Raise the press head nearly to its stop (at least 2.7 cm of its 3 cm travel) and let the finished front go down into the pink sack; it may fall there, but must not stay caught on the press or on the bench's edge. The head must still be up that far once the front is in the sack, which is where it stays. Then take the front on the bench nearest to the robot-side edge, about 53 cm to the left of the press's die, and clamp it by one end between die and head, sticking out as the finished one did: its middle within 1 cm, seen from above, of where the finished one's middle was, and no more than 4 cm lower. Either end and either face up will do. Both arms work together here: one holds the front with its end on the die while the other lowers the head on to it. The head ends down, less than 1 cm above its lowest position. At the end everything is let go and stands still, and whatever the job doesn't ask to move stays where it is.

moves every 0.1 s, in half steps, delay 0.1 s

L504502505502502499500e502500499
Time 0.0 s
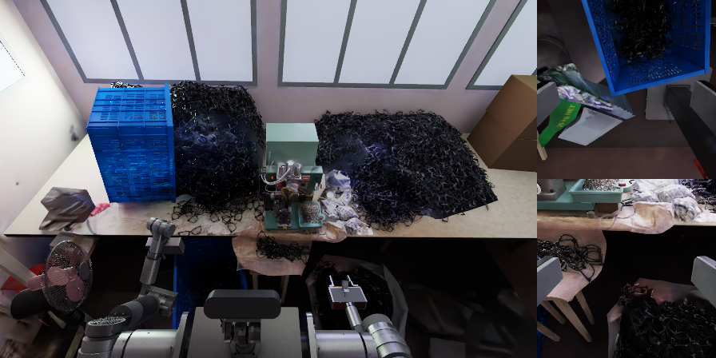C546 R594807379497539592600500503080e608776229 L385801396500600501600500501080e379778340

R494498502 L511504519506508500500e504500500
R494498502 L527510537511516502500e511502502
L544514554516524503500e518502502
L561516565518530504500e522502502
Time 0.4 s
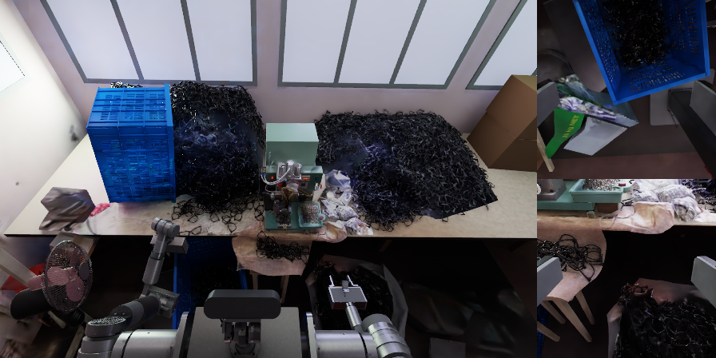C546 R594807379497539592600500503080e608776229 L390803402500600507600501492080e381779340

L577518574523538504500e529504502
L593516583528546507500e534504500
L607512586533550509500e539504501
L624506586536554510500e540504500
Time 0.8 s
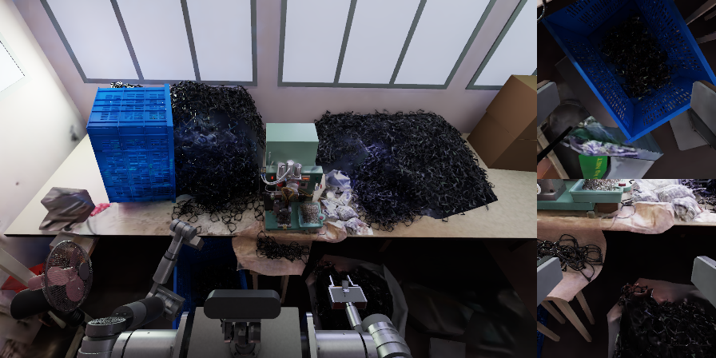C546 R594807379497539592600500503080e608776229 L411807422501596529589512457080e389779340

L640498582537558514500e543502501
L652486576540562515500e548500501
L664476567542564516500e549500499
L673466553545564517500e548500497
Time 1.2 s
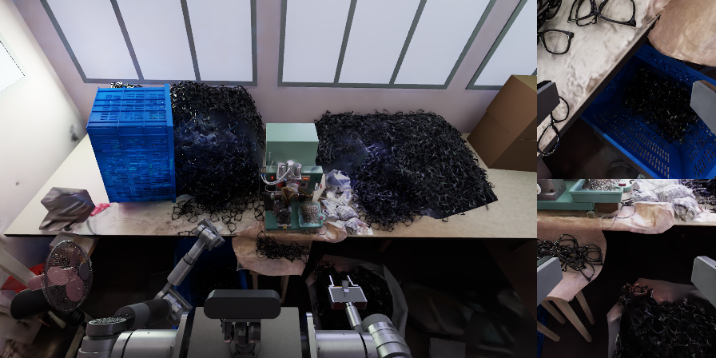C546 R594807379497539592600500503080e608776229 L444805439511583555558540429080e398780340

L680458535545562517500e546498498
L679450516545560517500e544498497
L675444501545558517500e541498495
L666444487544552516500e538498494
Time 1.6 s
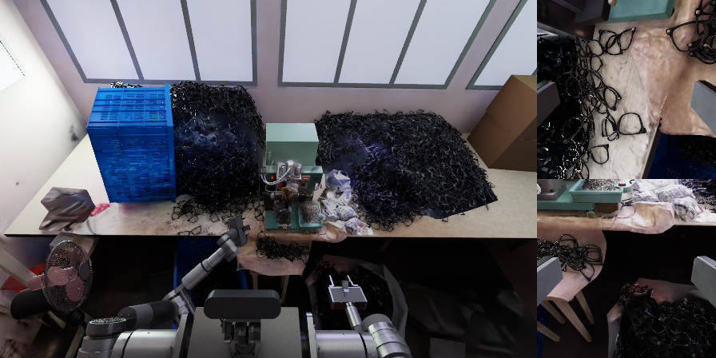C546 R594807379497539592600500503080e608776229 L483795444531563571515571431080e408779340

L650446474542546514500e534498494
L629450467536540510500e528496496
L601458469529532508500e522496496
L572470475522522507500e516496498
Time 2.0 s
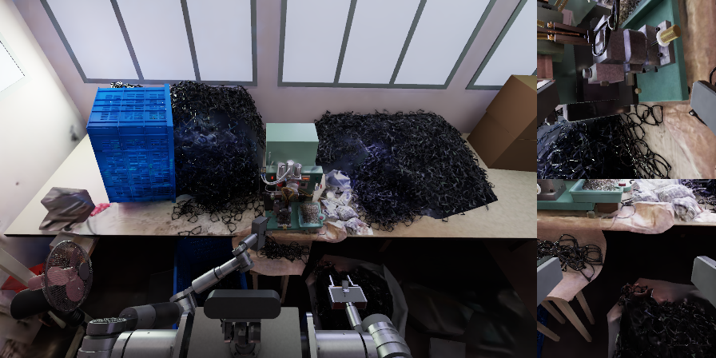C546 R594807379497539592600500503080e608776229 L511785438549546574489587453080e414779339

L539480485511512502500e508498499
L511492496504504500500e502500499
L499496503
L495496504
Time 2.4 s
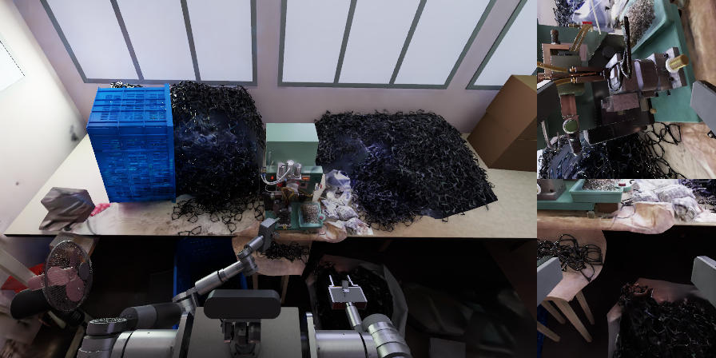C546 R594807379497539592600500503080e607777230 L517783435552543574485590458080e416778338

L495496504
L495496504
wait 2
R503502507501502504500e498506505
R507506530501508515500e488522526
R512508560502516527500e476544556
R510506590504522539500e463558584
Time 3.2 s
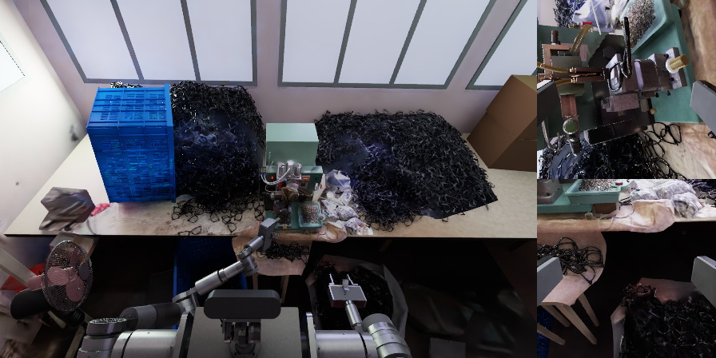C546 R595809385498539592599511497080e605781237 L517783436552543574485590458080e416778338

R504500618506524551500e454566611
R493488641508524561500e447566637
R478474658509524569500e440558659
R457456670508520574500e435544674
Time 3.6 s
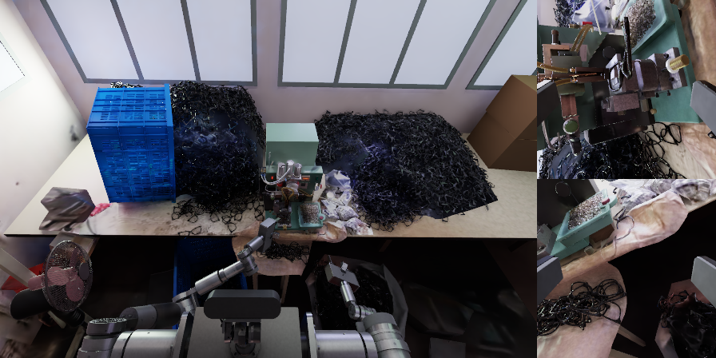C546 R594809408499537593586548482080e596792258 L517783436552543574485590458080e416778338

R435436674507514576500e433524681
R417412672508508578500e434504683
R403394662506502574500e437484673
R396382644504498567500e442470658
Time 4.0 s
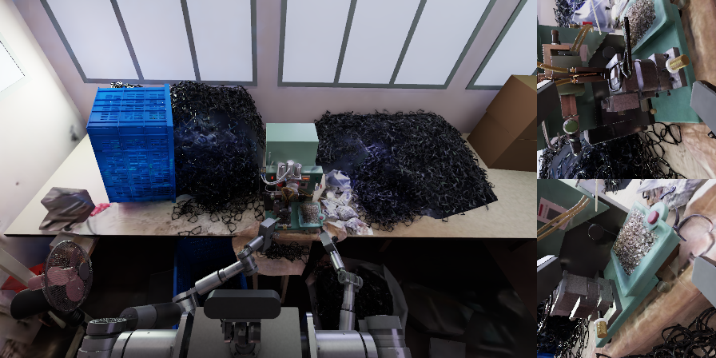C546 R578795447487530595536590477080e582796297 L517783436552543574485590458080e416778338

R397380619505494558500e449460637
R409388594503492548500e458458610
R428410565500494534500e468464580
R456444538503496518500e481478546
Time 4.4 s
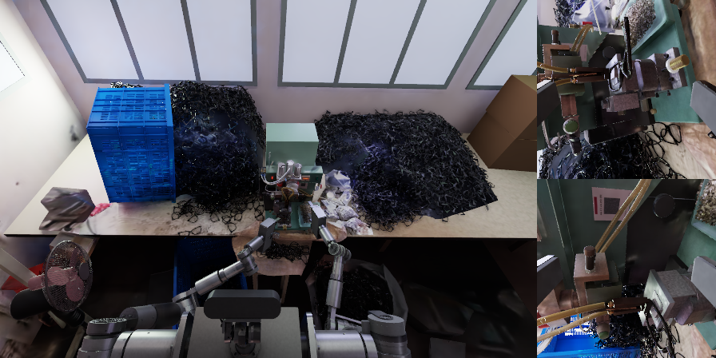C546 R559773467474522594501598478080e573790320 L517783436552543574485590458080e416778338

R481476513502498506500e494492517
R496496501
hold
hold
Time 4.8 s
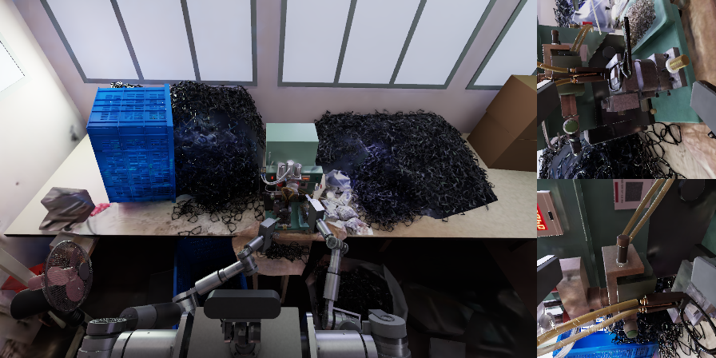C546 R557771469472520594499598479080e572787324 L517783436552543574485590458080e416778338

hold
R498502511500498500460 L507506508499498498460
R494502524500498500460 L513512517500496496460
R495500526500498500477 L513516517500496496480
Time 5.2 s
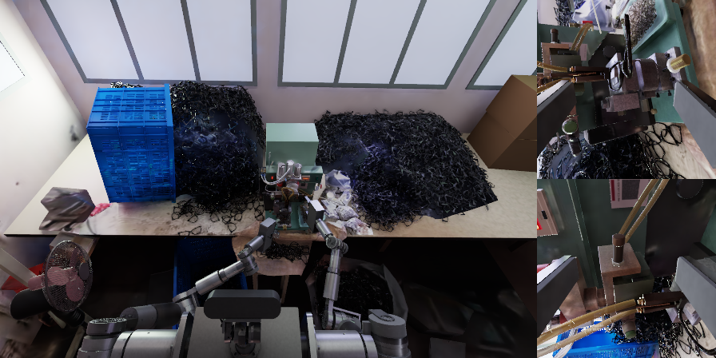C546 R557772471472521594498597478052e572787325 L518783437552542574486590459052e417778338

R494498524500498500492 L512516515500496496495
R495500521 L510514515e507492508
R494500519 L511514513499496498500e502490512
R494500519500498500500 L509510514501496497500
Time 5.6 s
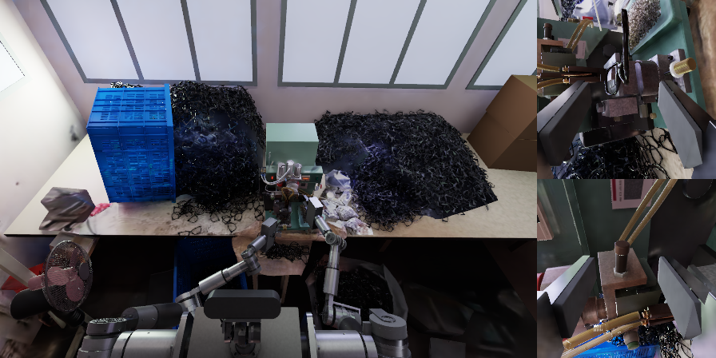C546 R556772475471521593498597478038e572785329 L520786440551540576491590458041e420778338

R496500517e514494514 L508510510501498497500
R499500513 L507508508
R498502511 L505506509
R495502510 L506504511
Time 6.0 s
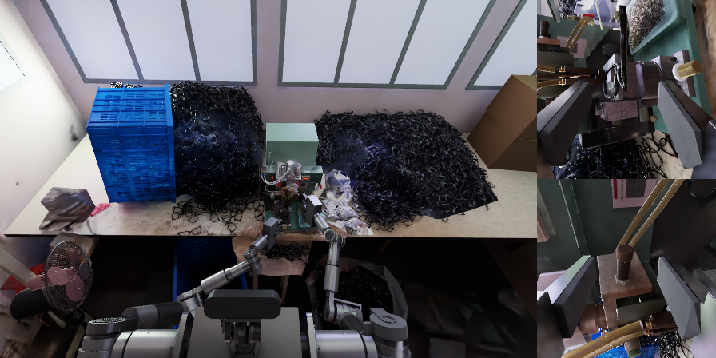C546 R555772479470521593499597478038e574784332 L522789443551539577492591459040e421776339

R495502510 L506502511e498488518
R497502510 L505502509e496488517
R496500508 L505500507
R498500507 L502504506
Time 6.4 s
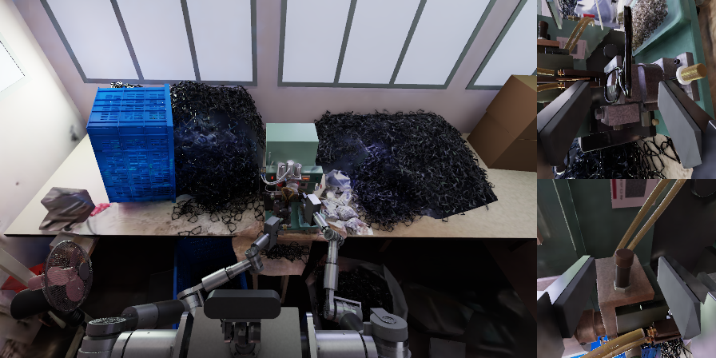C546 R554773481470521593498597478038e574783334 L523789444551539577493591459040e422774341

R498500507 L505502507
R498502507 L505502507
R498500505 L504502505
R498500505 L503502503
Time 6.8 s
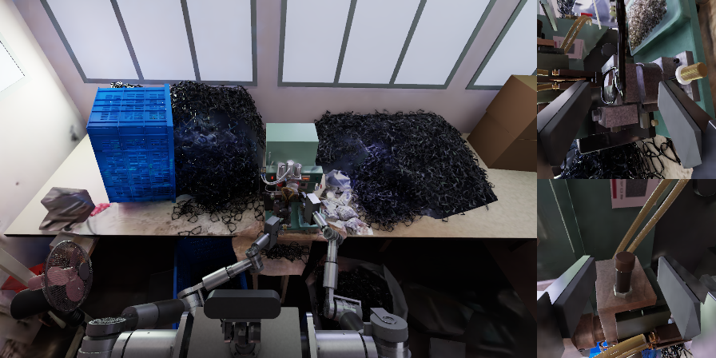C546 R554773482470521593498597478038e574782335 L524790446551539577492591459040e422774342

R498500505 L501502504
R500500504 L501500504e496492512
R500500504 L501500504e496492512
R497500503 L504500505
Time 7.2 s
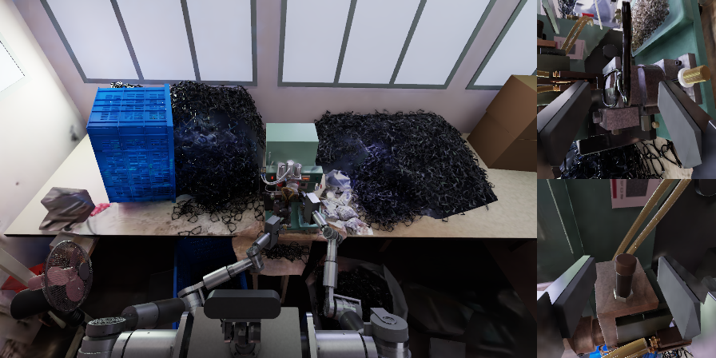C546 R553773483470521593498597478038e574782335 L525789446551538577493591459040e422773343

R497502503 L502502506
R498502505 L503500503
R500500504 L501502504
R500500504 L501502504
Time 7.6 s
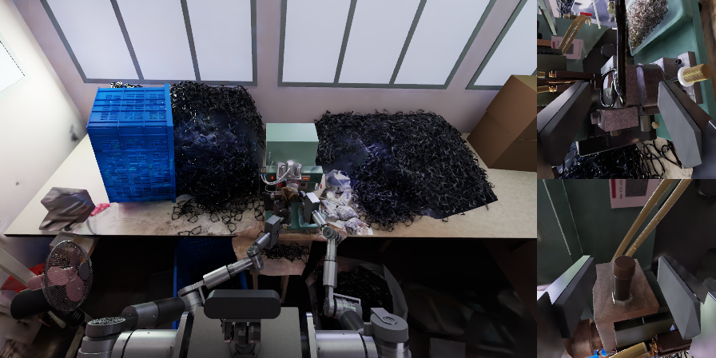C546 R553773484470521593498597478038e574781336 L525791447551539577492591459040e422772343

R498500505 L501502504
R497500503 L503500503
hold
hold
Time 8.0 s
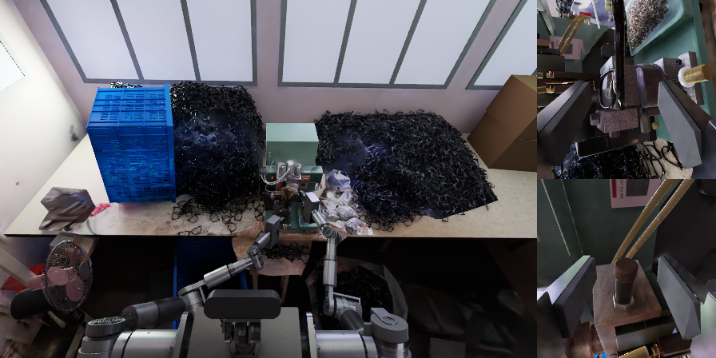C546 R553773485470521593498597478038e574781337 L525791448551539577492591459040e423772343

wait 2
L500500500500498500495
L500500500500498500495
L502500499500500500489
L500502500500500500489
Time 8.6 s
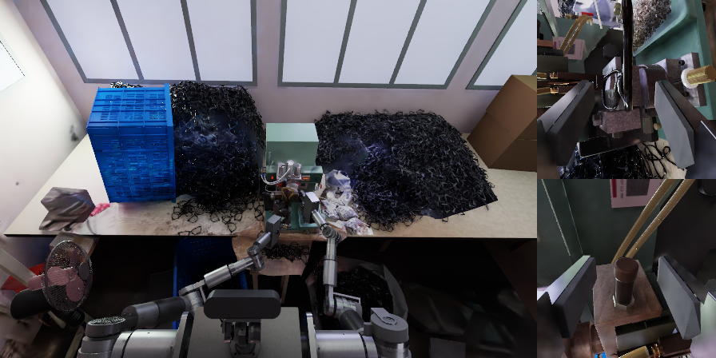C546 R553773485470521593498597478038e574781337 L525790448550539577493591459030e423772343

L500500500500500500489
L500500500500500500489
L500500500500500500489
L500500500500500500491
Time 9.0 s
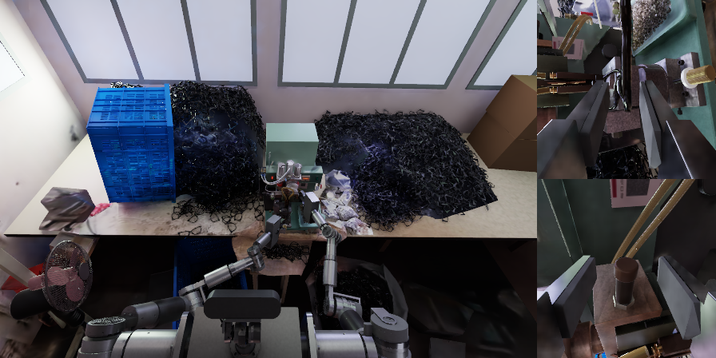C546 R553773485470521593498597478038e574781337 L525790448550539577493591459013e423772343

L500500500500500500493
L500500500500500500495
L500500500500500500495
hold
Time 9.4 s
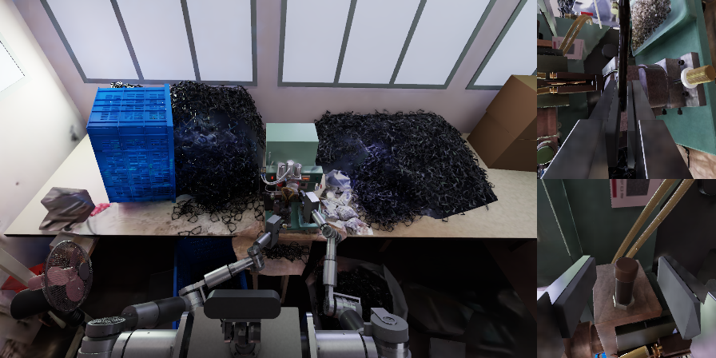C546 R553773485470521593498597478038e574781337 L525790448550539577493591459003e423772343

hold
hold
hold
L500500500500500500505
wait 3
R500494500500498500478
R500486500500498500478
R502482499500500500493
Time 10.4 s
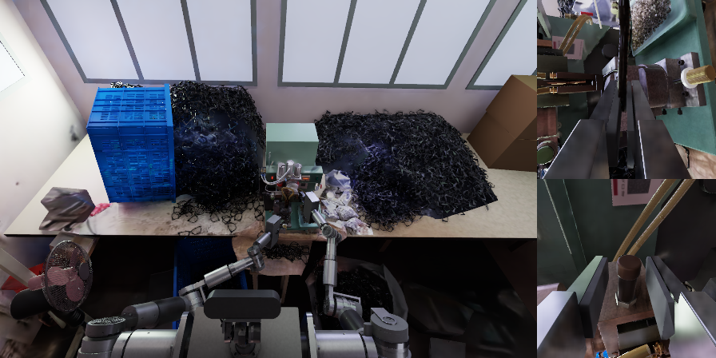C546 R552772485469521593499597478018e574781337 L525790448550539577493591459003e423772343

R502480499
R502478499
R500476500
R501472502
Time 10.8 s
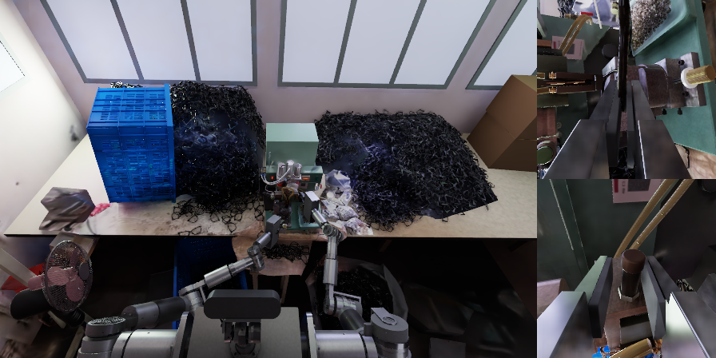C546 R552771484469523592500597475017e574780338 L525790448550539577493591459003e423772343

R501470502
R500470500
R500470500
R501474502
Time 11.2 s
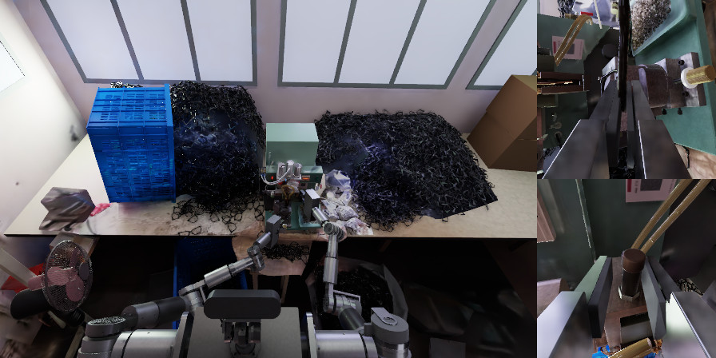C546 R552768484469523592500597475018e573779339 L525790448550539577493591459003e423772343

R501478502
R500478500
R500478500
R501484502
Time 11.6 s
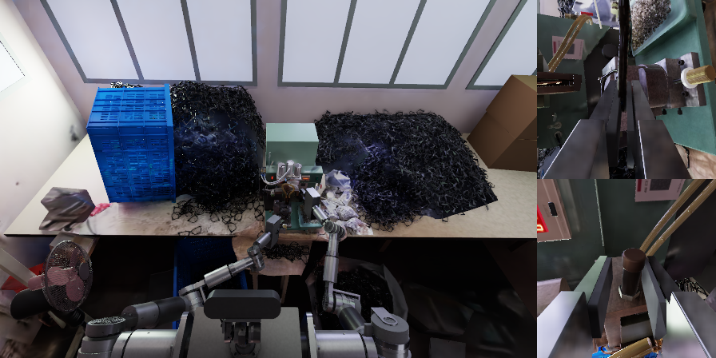C546 R552765484469523592500597475018e573779340 L525790448550539577493591459003e423772343

R501490502
R501492502
R500492500
R500490500
R501490502
R501492502
R501492502
R501490502 L490482474
R501490502 L482466447
R500492500 L481462437
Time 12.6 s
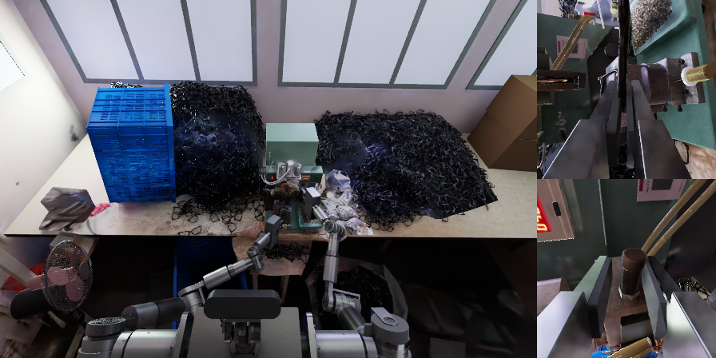C546 R552764484469524592500597475018e573778340 L524786443550538578493591459003e421774342

R500492500 L481466437
R501490502 L481464437
R501490502 L481464437
R501492502 L489480464e499518475
